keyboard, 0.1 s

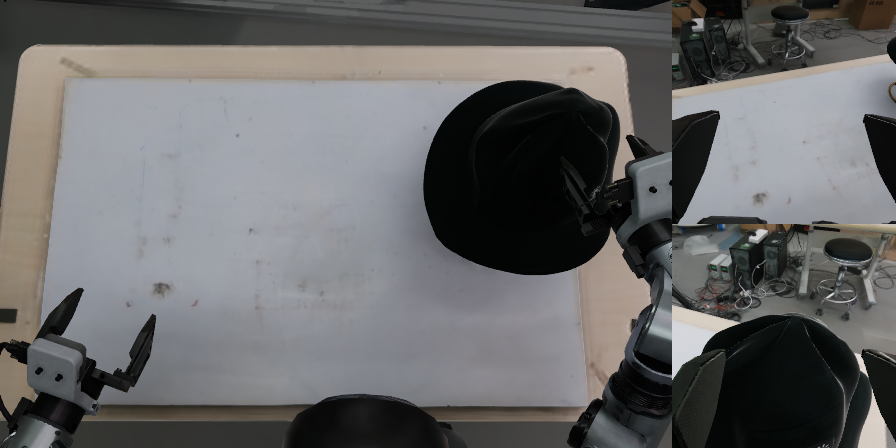R 286 747 273, -29 32 90, 95 -1 31, 73. L -240 786 109, 34 26 90, 94 -1 -35, 81. Camera 1074, 0 97 25, 100 0 0

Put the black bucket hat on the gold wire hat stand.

R> d1 r3 s4 z8
